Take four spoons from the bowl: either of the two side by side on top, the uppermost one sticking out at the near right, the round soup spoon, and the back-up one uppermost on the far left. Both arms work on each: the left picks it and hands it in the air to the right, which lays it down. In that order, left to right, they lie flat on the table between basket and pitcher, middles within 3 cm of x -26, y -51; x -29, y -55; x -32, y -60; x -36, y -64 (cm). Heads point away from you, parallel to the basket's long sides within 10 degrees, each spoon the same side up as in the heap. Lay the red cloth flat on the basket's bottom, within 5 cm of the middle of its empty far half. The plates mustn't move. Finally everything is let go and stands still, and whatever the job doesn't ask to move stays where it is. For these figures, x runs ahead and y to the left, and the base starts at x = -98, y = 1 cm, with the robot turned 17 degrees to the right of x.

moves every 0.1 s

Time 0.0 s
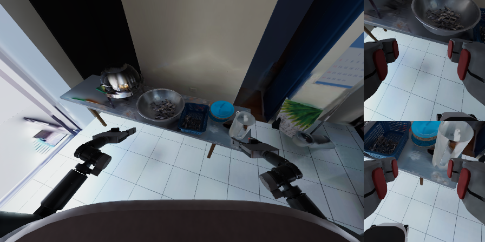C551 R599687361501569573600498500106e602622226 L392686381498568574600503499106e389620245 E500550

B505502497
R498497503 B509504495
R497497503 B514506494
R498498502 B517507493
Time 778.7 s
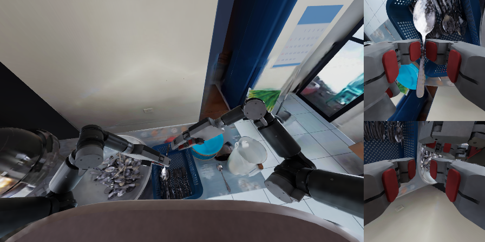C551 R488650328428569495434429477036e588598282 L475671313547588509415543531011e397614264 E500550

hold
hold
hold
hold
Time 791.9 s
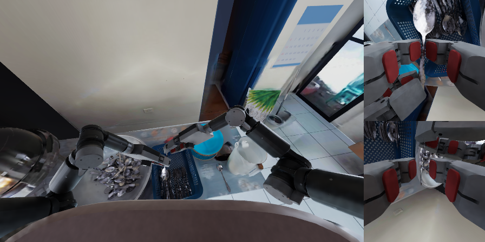C551 R477660327428569494434429477032e584597283 L475671313547588509415543531011e397614264 E500550

hold
hold
R499501500
R498502500
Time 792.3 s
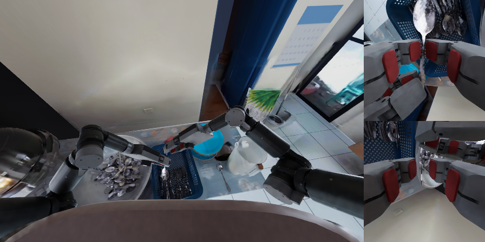C551 R477660327428569494434429477028e584597283 L475671313547588509415543531011e397614264 E500550

R498502500
R498502500
R498502500
R499502499500500500489
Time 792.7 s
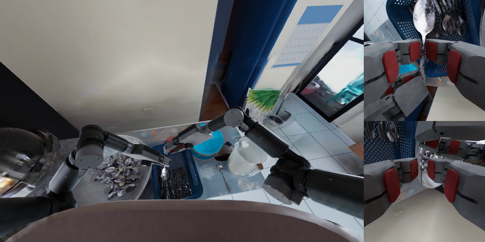C551 R476661327428569494434429477019e583596283 L475671313547588509415543531011e397614264 E500550

R499501499500500500493
R499502500500500500506
R499502500e504498503
R499501500e505497503
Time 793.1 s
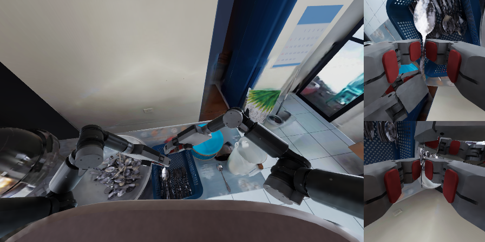C551 R476662327427569494434428477017e584596283 L475671313547588509415543531011e397614264 E500550

R500502501
R499501500500500500496
R499501500500500500494
hold
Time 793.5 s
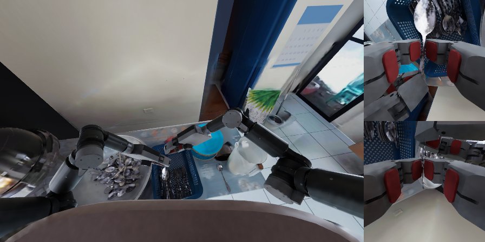C551 R475662327428569494434429477012e584596283 L475671313548588509415543531011e397614264 E500550

R499501500
R499500500500500500496
R500500500
R500501500500500500506
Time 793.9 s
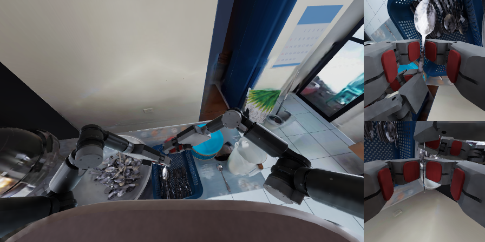C551 R475663327428569494434429477003e584596283 L476670313548587509415543531011e397614264 E500550

R499501500500500500507
R499500500
R500500500500500500506e504498502
R500500500500500500506e505499502
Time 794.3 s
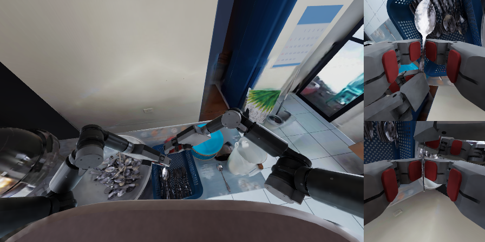C551 R475663327428569494434428477006e584596284 L476670313548587509415543531011e397614264 E500550

hold
R500500500500500500505
R500499500500500500506
hold
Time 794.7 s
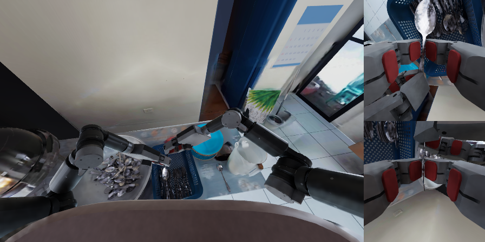C551 R475663327428569494434428477006e584595284 L476670313548587509415543531011e397614264 E500550

hold
hold
hold
L500499500501501500506
L499499500501501500506
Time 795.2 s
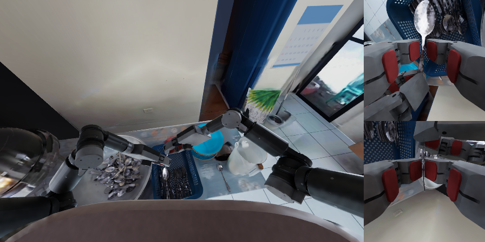C551 R475663327428569494434429477006e585595284 L475670313548587509415543531014e396614264 E500550

L499499500500500500509
L499498500500500500510
L498497500500500500506
L498496500500500500509
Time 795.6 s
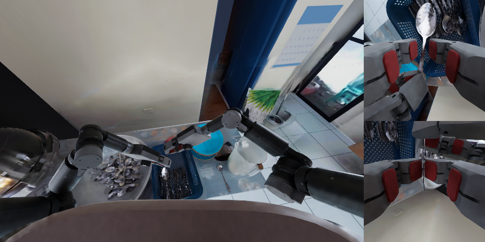C551 R475663327428569494434429477006e585595284 L475670312547588509415543531026e396614264 E500550

L497493500
L496492500500500500505
L497492500500500500509
L497492499
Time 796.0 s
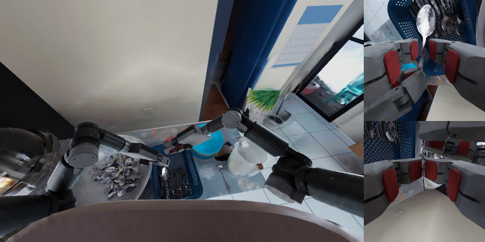C551 R475663327428569494434429477006e585595284 L473667312547588509415543531024e396613265 E500550

L498495500
L498496500501500500508
L497495499
L497494500
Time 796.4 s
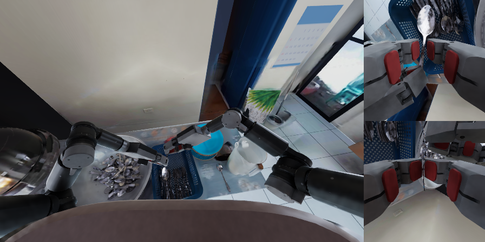C551 R475663327428569494434429477006e585595284 L472665312547588509415543531025e396613266 E500550

L498495500500500500505
R500500500 L498496500
L498496500
L499496500
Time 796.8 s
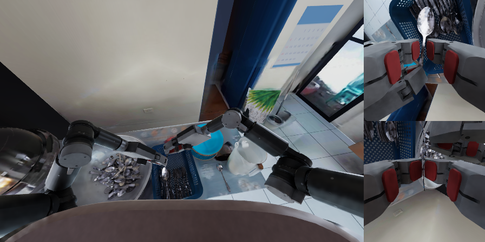C551 R475663327428569494434429477006e585595284 L471664312547588509415542531026e396613266 E500550

Re505498503 L499496500500501500508
Re505498503 L498497500
L498497500e505501497
L499497499500500500505e506502497
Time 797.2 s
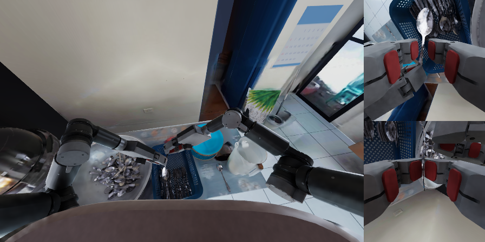C551 R475663327428569494434429477006e585595285 L471663312547588509415542531028e397612267 E500550

L500497500500500499506
L499498500
L499497500
L499497500501500500508
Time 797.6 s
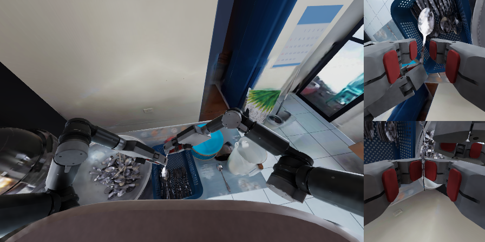C551 R475663327428569494434429477006e586595285 L471662312548587509415543531031e397613267 E500550

L498497500
L499497500
L499497500500500500505
L499498500500500500505
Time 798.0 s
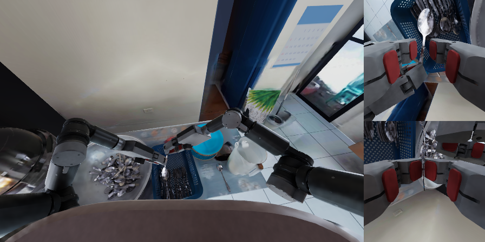C551 R475663327428569494434429477006e586595285 L470661312547588509415543531032e397613267 E500550

L499498500
hold
L500499500500500500507
hold
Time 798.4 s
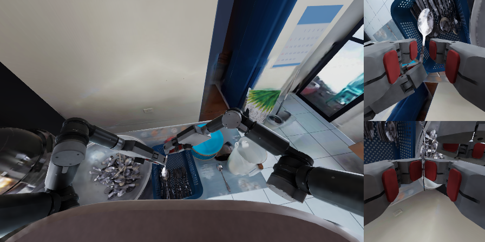C551 R475663327428569494434429477006e586595285 L470661312547588509415543531027e397612267 E500550

hold
L500500500500500500505
L500500500500500500505
hold
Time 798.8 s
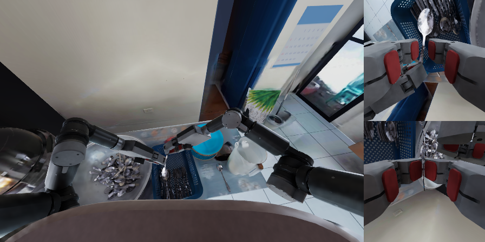C551 R475663327428569494434429477006e586595285 L470661312547588509415543531024e397612267 E500550

hold
L500500500500500500508
hold
hold
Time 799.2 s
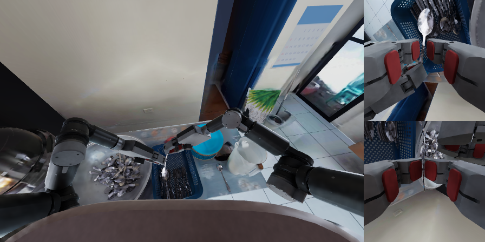C551 R475663327428569494434429477006e586595285 L470661312547588509415543531026e397612267 E500550

L500499500500500500506
hold
hold
hold
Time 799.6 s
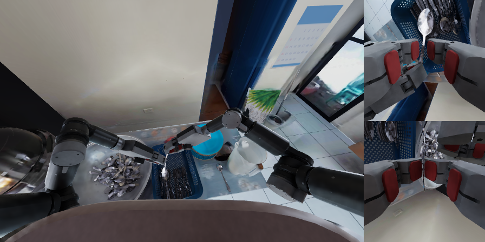C551 R475663327428569494434429477006e586595285 L470661312547588509415543531024e397612267 E500550

L500500500500500500506
hold
hold
L500500500500500500505
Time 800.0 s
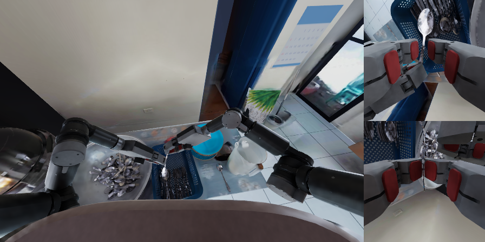C551 R475663327428569494434429477006e586595285 L470661312547588509415543531025e397612267 E500550

L500500500500500500506
hold
hold
L500500500500500500508
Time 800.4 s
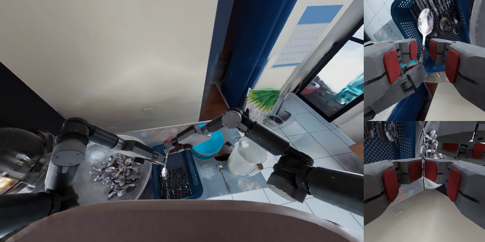C551 R475663327428569494434429477006e586595285 L470661312547588509415543531031e397612267 E500550

hold
hold
L500499500500500500506
hold
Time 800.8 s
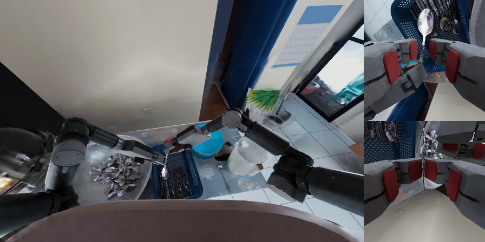C551 R475663327428569494434429477006e586595285 L470661312547588509415543531031e397612267 E500550

hold
L500500500500500500505
L500500500500500500506
hold
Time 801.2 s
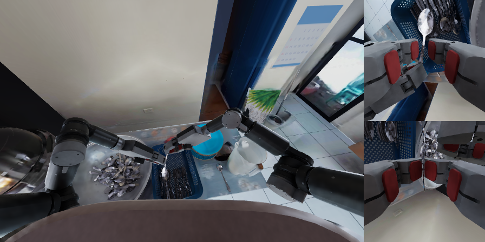C551 R475663327428569494434429477006e586595285 L470661312547588509415543531026e397612267 E500550

hold
L500500500500500500507
hold
hold
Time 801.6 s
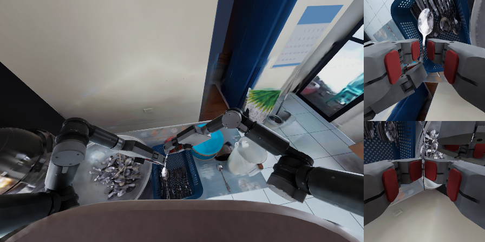C551 R475663327428569494434429477006e586595285 L470661312547588509415543531026e397612267 E500550

L500499500500500500505
hold
hold
hold
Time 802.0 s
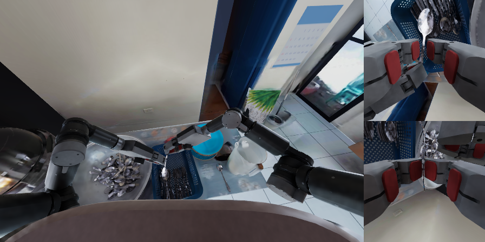C551 R475663327428569494434429477006e586595285 L470661312547588509415543531027e397612267 E500550

L500500500500500500507
hold
hold
L500499500500500500506
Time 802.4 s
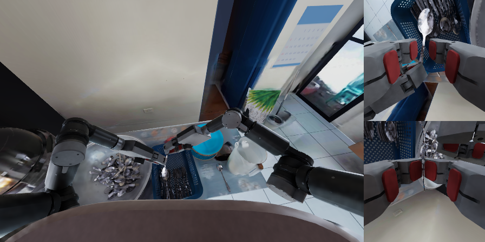C551 R475663327428569494434429477006e586595285 L470661312547588509415543531031e397612267 E500550

hold
hold
hold
L500500500500500500507
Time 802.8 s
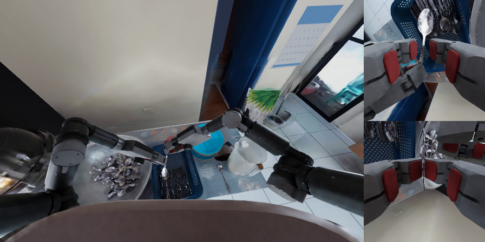C551 R475663327428569494434429477006e586595285 L470661312547588509415543531032e397612267 E500550

hold
hold
L500500500500500500506
hold
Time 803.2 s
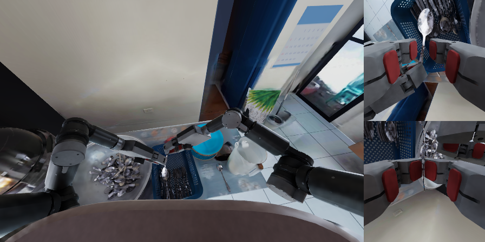C551 R475663327428569494434429477006e586595285 L470661312547588509415543531028e397612267 E500550

hold
hold
L500500500500500500508
hold
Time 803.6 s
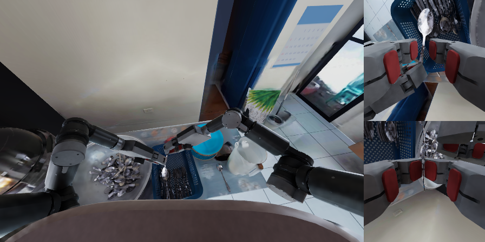C551 R475663327428569494434429477006e586595285 L470661312547588509415543531026e397612267 E500550

hold
L500499500500500500506
L500499500500500500505
hold
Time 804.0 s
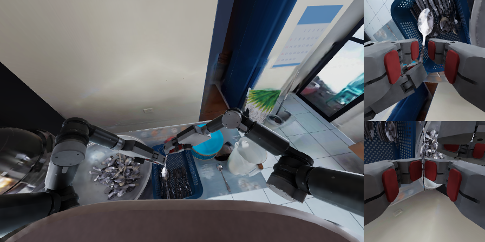C551 R475663327428569494434429477006e586595285 L470661312547588509415543531024e397612267 E500550

hold
L500500500500500500507
hold
hold
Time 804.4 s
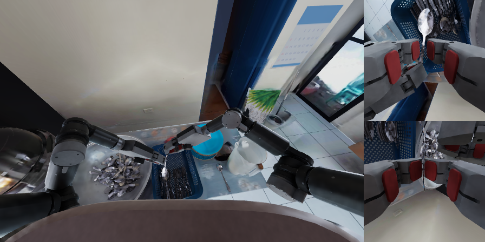C551 R475663327428569494434429477006e586595285 L470661312547588509415543531024e397612267 E500550

L500500500500500500506
L500500500500500500505
hold
hold
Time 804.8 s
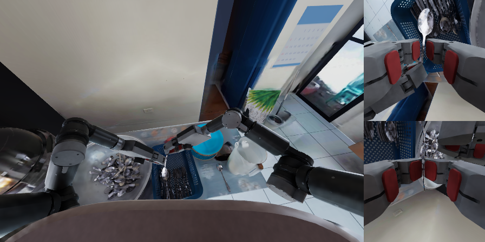C551 R475663327428569494434429477006e586595285 L470661312547588509415543531026e397612267 E500550

L500499500500500500508
R504497498506495500500 L494500499498494501525
R508493497512490500500 L489501499497488501522
R506495498508494500500 L494501499498493501507
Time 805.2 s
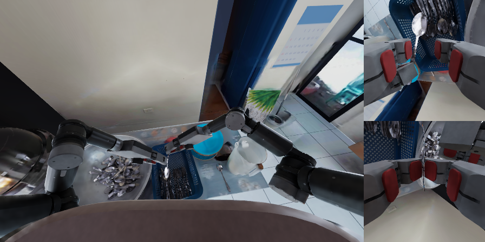C551 R477661327428569496436431465006e589596284 L467661312545588511412542521052e398613266 E500550

R507495498508494501500 L493501498497492501500
R509493496512490501500 L489500499496487501500
R507496498507493500500 L493500499498492501506
R506495498507493500500 L494500499498493501500
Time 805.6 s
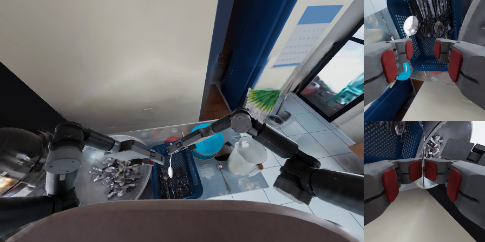C551 R480659325428569496442437449006e593597284 L464661312542590514409541507047e400614264 E500550

R509492497512490500500 L489501499497488501500
R506495498508494500500 L493501499498492501508
R507496497508494500500 L495500498497492500500e522502491
R509493496512490500500 L489501499496488501500
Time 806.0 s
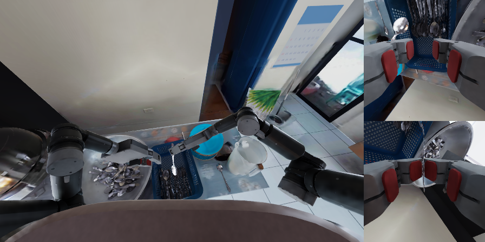C551 R482656325428569498448444436006e596598283 L460662311539591516408540495045e406615261 E500550

R507496498508493500500 L495500499498492500508
R507496498508493500500 L495500499498492501500e520499492
R510494496512490500500e507505495 L490500498496487501500
R511495495514489499500e508506494 L488500498496485501508
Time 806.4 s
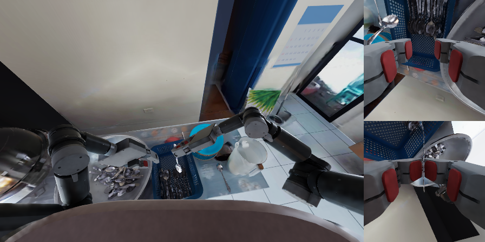C551 R487654323429570500459458419006e601599282 L455662311534592518411537475051e416615257 E500550

R510496496514488499500 L489501499496486501500
R511497496513488499500 L488502498496486501500e500500500
R511497496513489499500 L488503499496486501509e496501501
R507498497508493500500e504505494 L493502499497492501500e492501503
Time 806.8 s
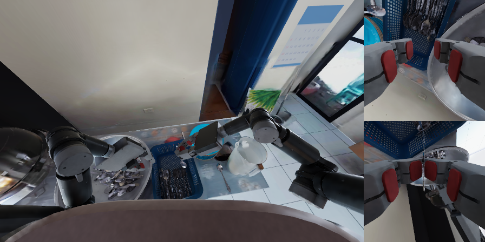C551 R491653321429571501473475407006e605599281 L450663310529594519417534455048e419615256 E500550

R506499498506495500500e502506494 L492503499498494502511
R507497497509492500500 L489505499498490501518
R507498497509493499500 L491505500498491501500
R507498498508494499500 L491506499497492501500e494502499
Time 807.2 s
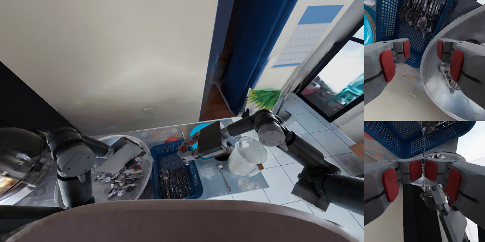C551 R493652321430571503481485403006e607601280 L447665310525595519422531446062e419615255 E500550

R507498497509492500500 L489507499497491501500e492503499
R508498497509492500500e504504494 L487508499498491501500
R505499498505496500500e499505495 L493505499499495501500
R503498498505496500500 L494505499498495501500
